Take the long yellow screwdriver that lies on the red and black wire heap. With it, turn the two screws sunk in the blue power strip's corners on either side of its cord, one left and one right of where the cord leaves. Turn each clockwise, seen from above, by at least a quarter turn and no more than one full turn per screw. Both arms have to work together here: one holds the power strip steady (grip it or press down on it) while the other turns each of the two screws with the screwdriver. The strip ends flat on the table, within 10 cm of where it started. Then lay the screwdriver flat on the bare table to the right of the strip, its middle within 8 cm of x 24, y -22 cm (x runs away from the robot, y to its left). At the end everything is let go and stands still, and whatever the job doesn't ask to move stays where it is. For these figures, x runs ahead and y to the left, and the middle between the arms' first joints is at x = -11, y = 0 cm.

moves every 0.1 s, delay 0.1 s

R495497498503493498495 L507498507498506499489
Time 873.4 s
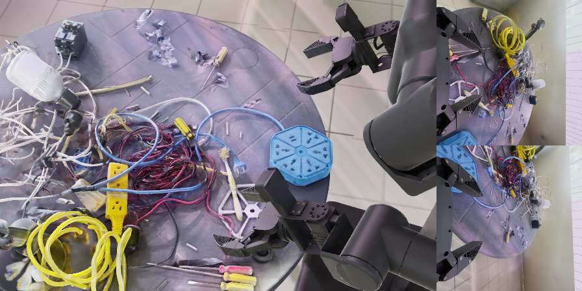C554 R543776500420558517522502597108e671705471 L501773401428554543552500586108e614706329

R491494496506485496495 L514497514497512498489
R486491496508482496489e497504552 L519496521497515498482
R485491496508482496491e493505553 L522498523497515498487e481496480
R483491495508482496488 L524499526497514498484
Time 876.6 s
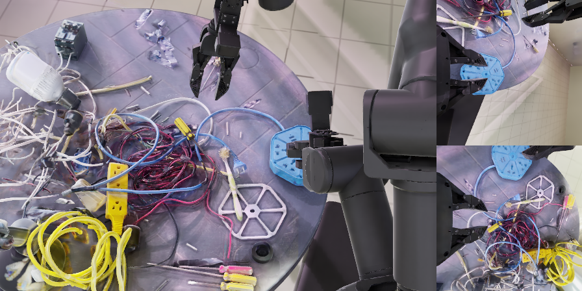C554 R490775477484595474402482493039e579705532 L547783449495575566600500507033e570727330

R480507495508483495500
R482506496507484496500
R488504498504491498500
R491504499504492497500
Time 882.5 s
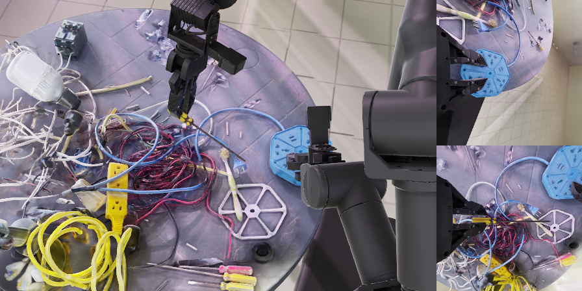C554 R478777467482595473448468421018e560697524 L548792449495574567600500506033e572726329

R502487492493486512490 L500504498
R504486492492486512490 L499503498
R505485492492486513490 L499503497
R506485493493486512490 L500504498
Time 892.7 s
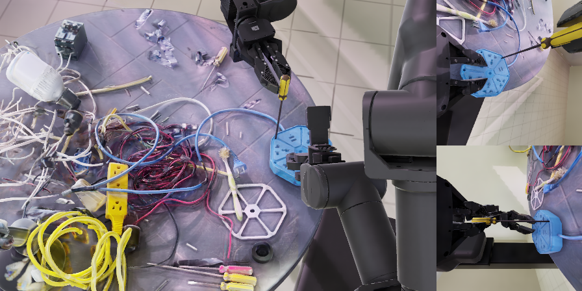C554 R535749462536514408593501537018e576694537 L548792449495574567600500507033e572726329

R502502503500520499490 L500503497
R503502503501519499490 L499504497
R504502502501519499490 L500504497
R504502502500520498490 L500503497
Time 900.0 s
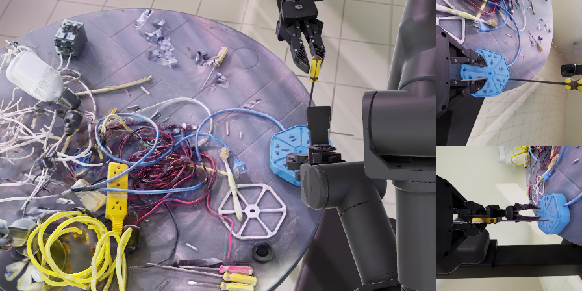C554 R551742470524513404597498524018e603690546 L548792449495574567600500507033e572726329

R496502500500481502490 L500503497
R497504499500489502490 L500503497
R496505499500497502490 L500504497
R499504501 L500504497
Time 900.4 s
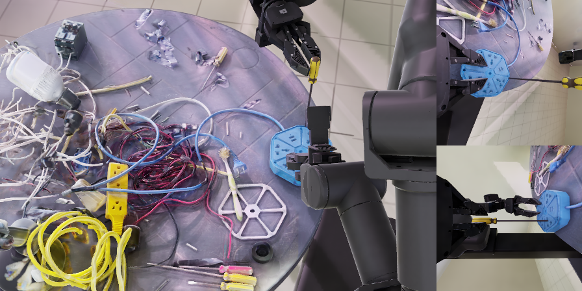C554 R550744470540513409592500540018e593694543 L548792449495574567600500507033e572726329

Re496496501 L500504497
Re496496501 L500504497
L500503497
L500503497
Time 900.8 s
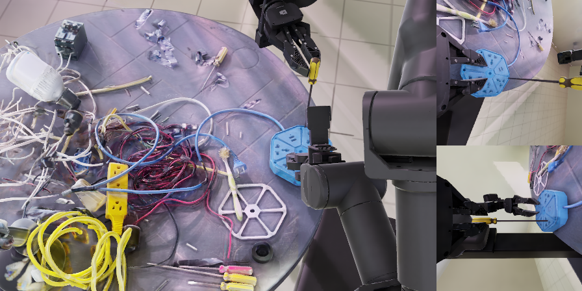C554 R551744470540513409592499540018e592694543 L548792449495574567600500507033e572726329

L500504497
L500504497
L500503497
L500503497
L500504497
L500504497
L500503497
L500504497
R500502500503500501490 L500504497
R500505499506500502490 L500503497
R500503500504500501490 L500504497
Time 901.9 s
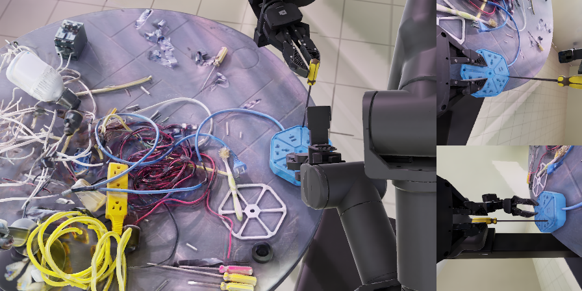C554 R550745470540517410591500540018e592693544 L548792449495574567600500507033e572726329

L500504497
L500503497
L500504497
L500504497
L500503497
L500504497
L500504497
L500504497
L500504497
L500503497
L500504497
L500504497
R501501501 L500504497
R502503501 L500504497
R501503501 L500503497
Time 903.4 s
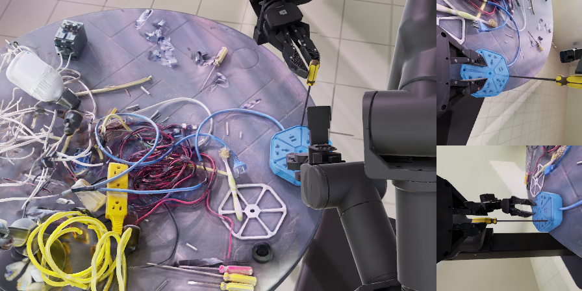C554 R550746470540519410592500540018e593693544 L548792449495574567600500507033e572726329

R501503500 L500504497
R501503500 L500504497
R501503499e493495501 L500503497
R500502499e492493501 L500504497
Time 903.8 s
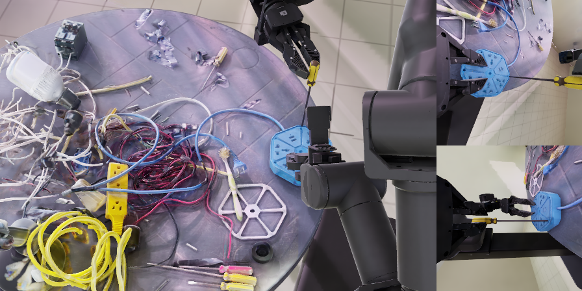C554 R551747470539518410592500540018e592692544 L548792449495574567600500507033e572726329

R499502500 L500504497
R499503501 L500503497
R499503500 L500504497
R500504500 L500504497
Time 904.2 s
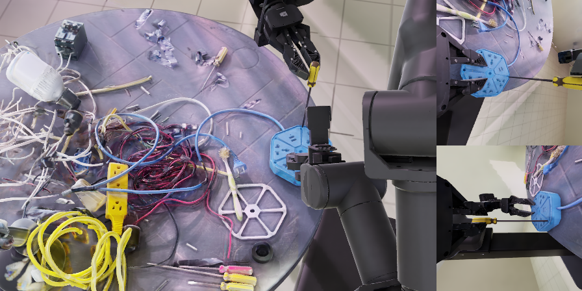C554 R551747470540519410591500540018e590691544 L548792449495574567600500507033e572726329

R500503500 L500503497
R500503500e493495500 L500504497
R500503499e492494500 L500504497
R501503500 L500504497
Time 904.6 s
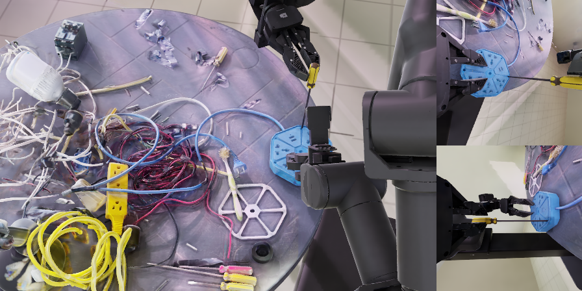C554 R551748470539519410592500540018e589691544 L548792449495574567600500507033e572726329

R500503500 L500504497
R501503500 L500504497
R501504500 L500504497
R501503500 L500504497
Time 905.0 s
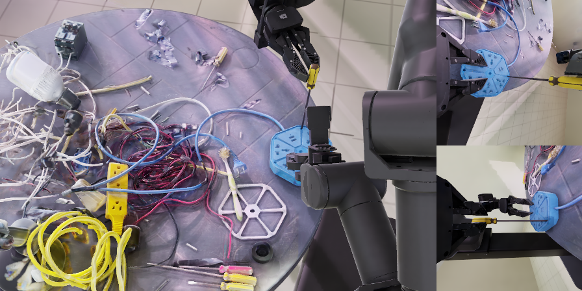C554 R551748470540519410592500540018e588690544 L548792449495574567600500507033e572726329

R501503500e495497500 L500504497
R501503500e495497500 L500504497
R501503501 L500504497
R500503501 L500504497
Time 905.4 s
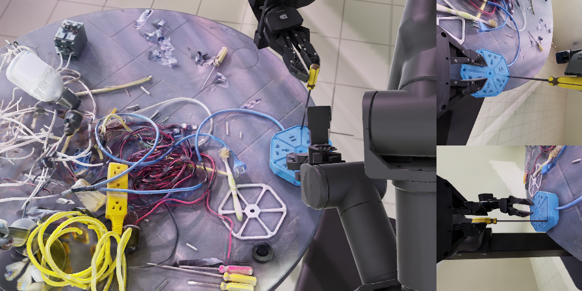C554 R551748470540518410591500540018e589689544 L548792449495574567600500507033e572726329

R500503501 L500503497
R501503501 L500504497
R501503501 L500504497
R501503501 L500503497
R501503501 L500504497
R501503501 L500504497
R501503501 L500503497
R501502501 L500504497
R500503500501509500490 L500504497
R500503500501517500490 L500504497
R502502502500520499490 L500504497
R503502502500520499490 L500503497
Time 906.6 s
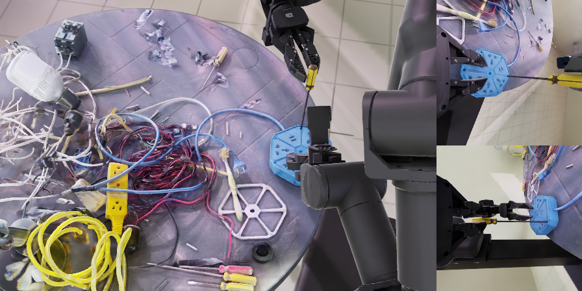C554 R549749469521518404598501521018e596687547 L548792449495574567600500507033e572726329

R504503502500520499490 L500503497
R504502501500520499490 L500504497
R504502501500520499490 L500504497
R504502501500519499490 L500504497
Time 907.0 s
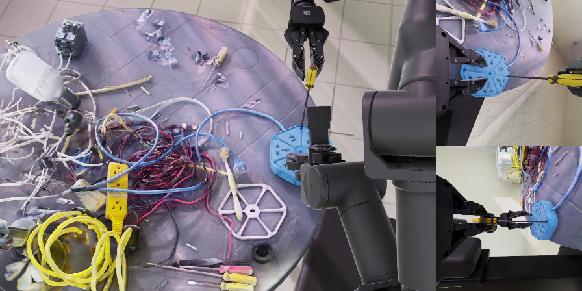C554 R549749470491518402600501491018e610682549 L548792449495574567600500507033e572726329

R504502501500519499490 L500504497
R503502500500520499490 L500504497
R503502501500520498490 L500503497
R503502501500520498490 L500504497
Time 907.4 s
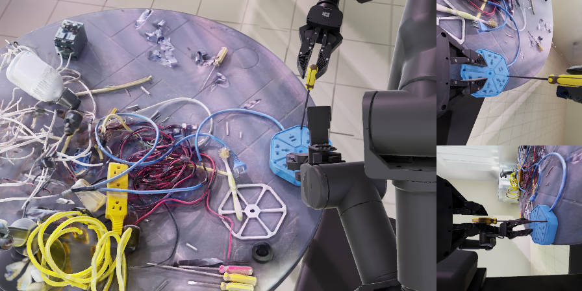C554 R549749470464518409593501463018e621678549 L548792449495574567600500507033e572726329

R504502500500520499490 L500504497
R504502500499520499490 L500503497
R503503500499520498490 L500504497
R503503500499520498490 L500504497
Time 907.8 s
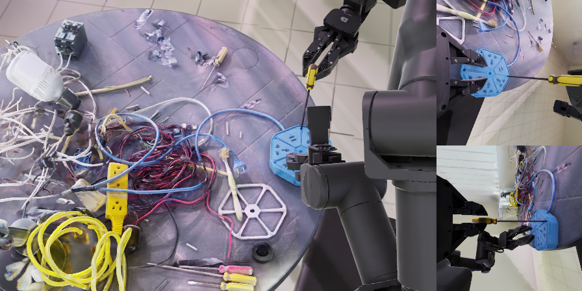C554 R548749470438518423578501437018e628675548 L548792449495574567600500507033e572726329

R504502500500520499490 L500504497
R504503500500520499490 L500504497
R503503500499520498490 L500504497
R503503499499520498490 L500503497
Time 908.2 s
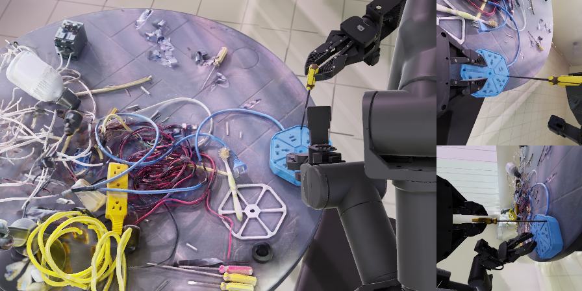C554 R549748471420518442559501419018e631674548 L548792449495574567600500507033e572726329

R503503499499520498490 L500504497
R503503499499519498490 L500504497
R503503498499519499490 L500504497
R503503498499520499490 L500504497
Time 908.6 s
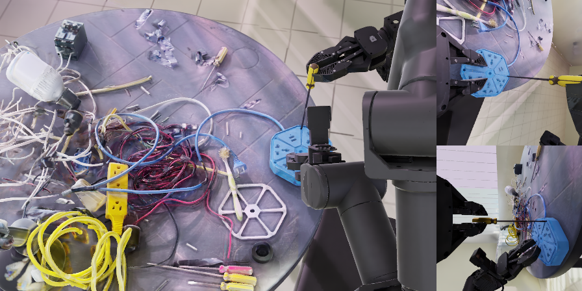C554 R549748471406518471529501404018e629681547 L548792449495574567600500507033e572726329

R502503498499520499490e495529493 L500504497
R502503498499519498490e497531490 L500504497
R503503499499520498490 L500503497
R503503498499520499490 L500503497
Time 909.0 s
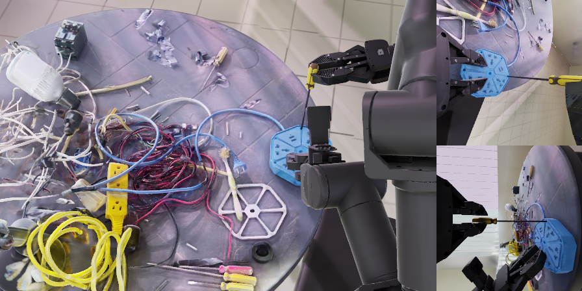C554 R549748472402518497503500400018e626691544 L548792449495574567600500507033e572726329

R502503498499519499490 L500504497
R502503498499519499490 L500504497
R501503498499511499490 L500504497
R501503497499503499490e504507494 L500504497
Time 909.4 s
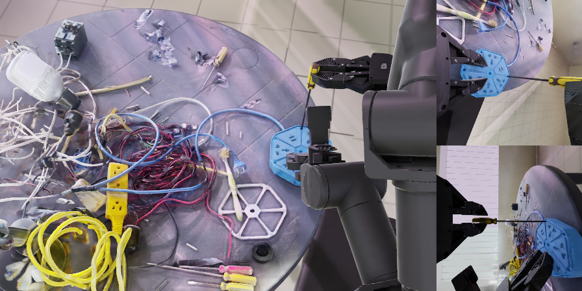C554 R549748472404518523477500403018e622705538 L548792449495574567600500507033e572726329

R501503499e505501498 L500504497
R502503500 L500504497
R502503500 L500504497
R501503500 L500504497
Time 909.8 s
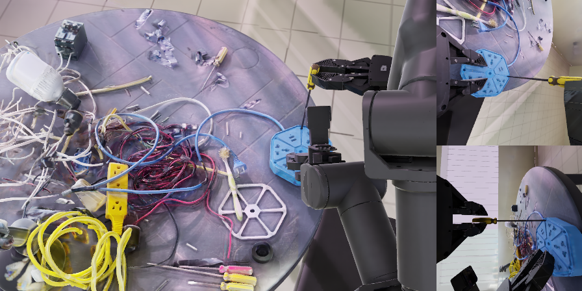C554 R549748472405518524475499403018e623706537 L548792449495574567600500507033e572726329

R501503500 L500504497
R501503500 L500504497
R501503500 L500504497
R501503499 L500503497
R501503499 L500504497
R501503500 L500504497
R501503500 L500504497
R501495500 L500504497
R501487500 L500504497
R493483507496502493490 L500504497
R483483513492504488490 L500504497
R477484518491505487490e504476513 L500495497
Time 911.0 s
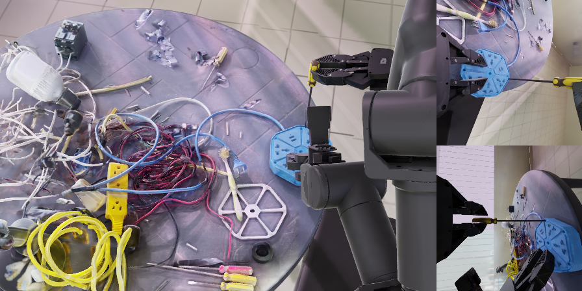C554 R547746474408531525473498404018e624701539 L548792449495574567600500507033e572726329

R475486520491506488490e502477512 L499486496
R476491523491506488490 L497479492
R474494523491505488490 L495474490
R473498525492505489490 L495475484
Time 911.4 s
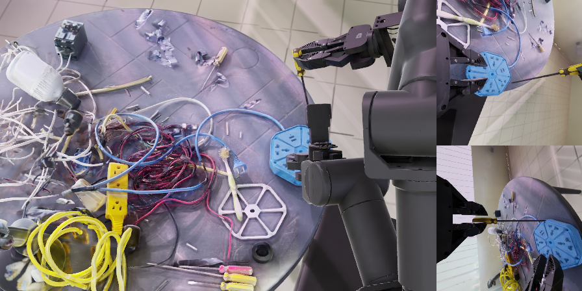C554 R541746481419553526465493407018e624693544 L547788445495575565600500507033e572724327

R472500526492505489490 L494475482
R472504528492506489490 L493476480
R471503529493506490490 L493477479
R473508529493505489490 L496485489
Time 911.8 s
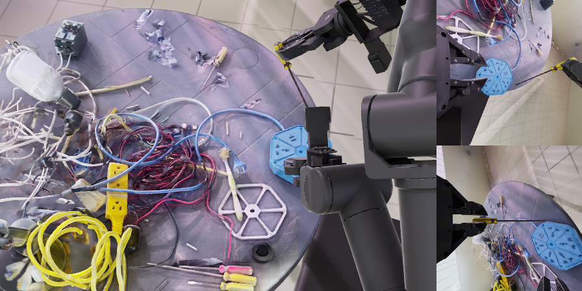C554 R533751490436573523456489411018e620684548 L544780436495575565600500507033e571718319

R473508529493505489490 L499493499
R481501521497503495490 L501495504
R481503519496503495490 L501495504
R485516520492504489490 L501495504
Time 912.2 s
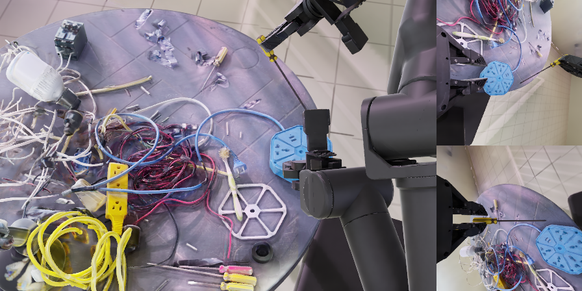C554 R527758499453586517449488415018e616680550 L544779434495576565600500507033e571715316

R482506519497504495490 L501495504
R484508518497503494490 L501496503
R487519517493503489490 L500498502
R484512519496504493490
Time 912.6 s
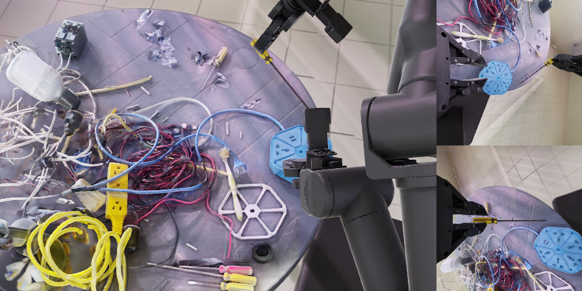C554 R522765507467594511443489419018e611681550 L544778435495575566600500507033e571715316

R486515516496504493490e486512497
R489523516493504489490e481516495
R490518515495504492490
R491518515495504492490
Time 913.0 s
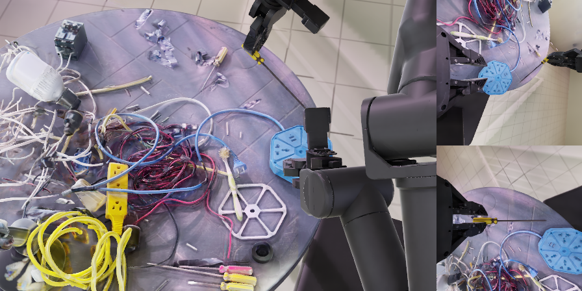C554 R518773513480598506437491423018e603685548 L544778435495575566600500507033e571715316

R492525515493504488490
R491519513496503492490
R493520511495503492490
R496526511493504488490
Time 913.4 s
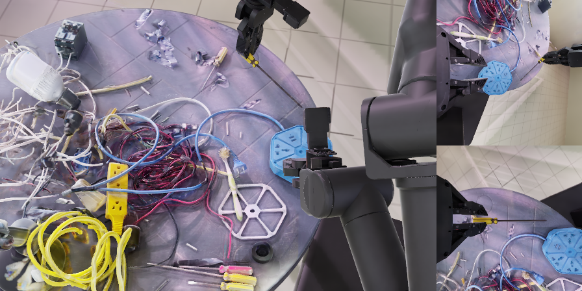C554 R517781517493600498433494426018e596689546 L544777435495575566600500507033e571715316

R495520511496504491490
R496517508496503493490
R498519506495503492490
R498519506496503492490
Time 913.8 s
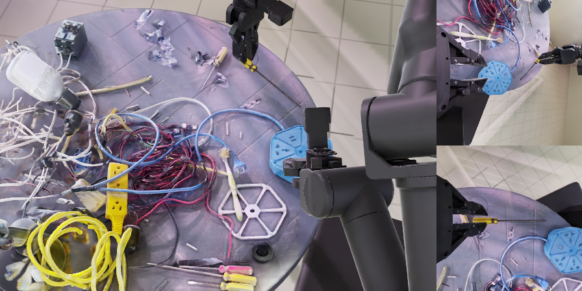C554 R516790520506599490429497429018e586693542 L544777435495575566600500507033e571715316

R498513504497502494490
R498510503499501497490
R498510502
R498509500
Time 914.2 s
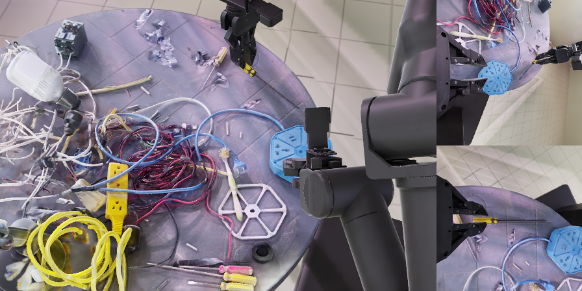C554 R516796522513598486427500431018e579696537 L544777435495575566600500507033e571715316

R499507499
R500505499
R500506499
R499507500
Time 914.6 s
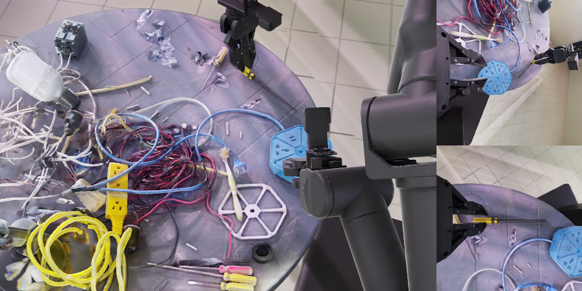C554 R516799522513598486427500431018e577697536 L544777435495575566600500507033e571715316

R499506499
R499503499
hold
hold
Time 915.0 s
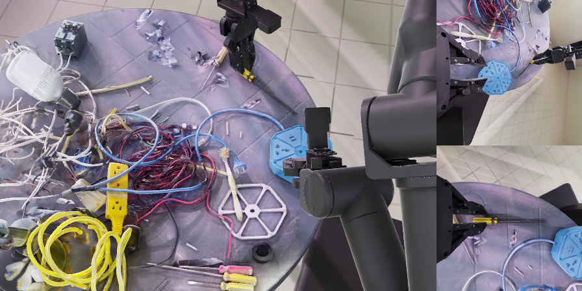C554 R516800522513598486427500431018e577698535 L544777435495575566600500507033e571715316

hold
R500500500500500501522
R500500500500500501522
R500500500500500500519
R499500501500500500508
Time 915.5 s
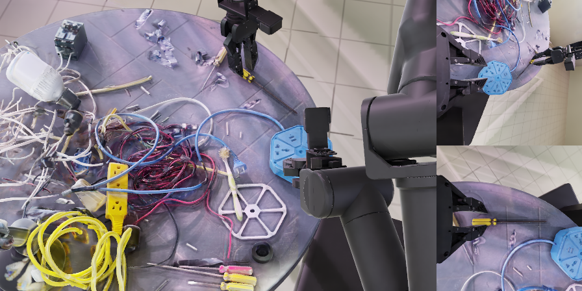C554 R516801521513598486427500431037e577698535 L544777435495575566600500507033e571715316

hold
hold
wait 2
R499484500
R500469500
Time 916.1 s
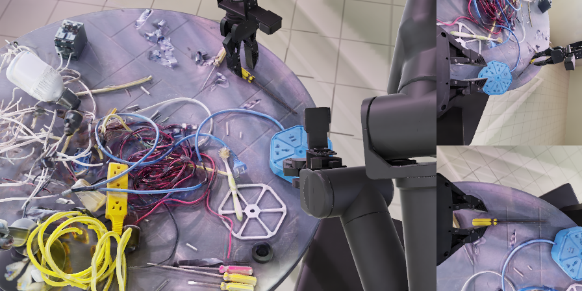C554 R517799521514598486428500431039e578697537 L544777435495575566600500507033e571715316

R498453502
R499444501
R498464501
R498488501
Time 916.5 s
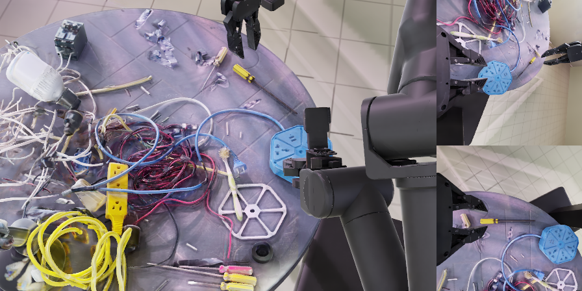C554 R516780521512598486428499431039e583692541 L544777435495575566600500507033e571715316

hold
hold
hold
hold
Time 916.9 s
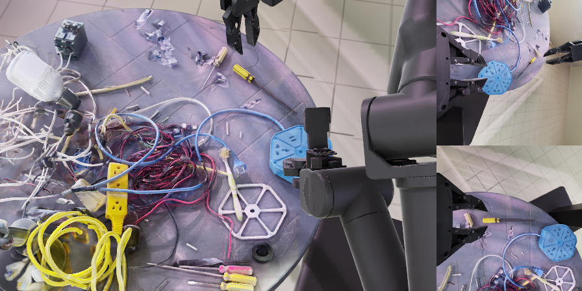C554 R516780521512598486428499431039e583691542 L544777435495575566600500507033e571715316

hold
hold
hold
hold
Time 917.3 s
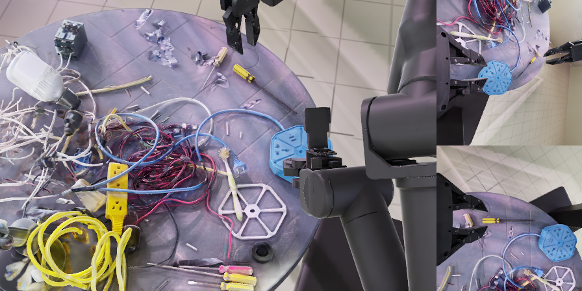C554 R516780521513598486428499431039e583691542 L544777435495575566600500507033e571715316

hold
hold
hold
hold
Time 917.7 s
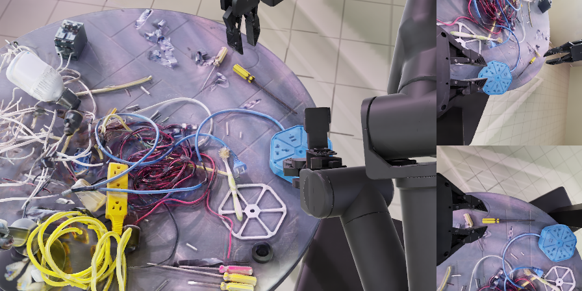C554 R516780521513598486428500431039e583691542 L544777435495575566600500507033e571715316

hold
hold
hold
hold
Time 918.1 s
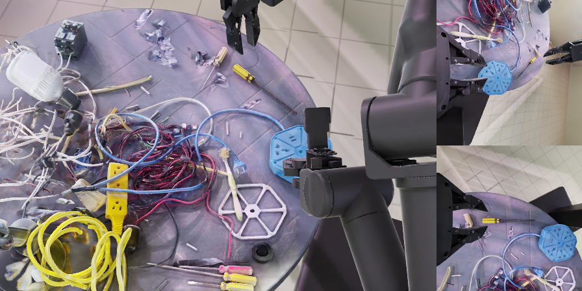C554 R516780521513598486428500431039e583691542 L544777435495575566600500507033e571715316

done
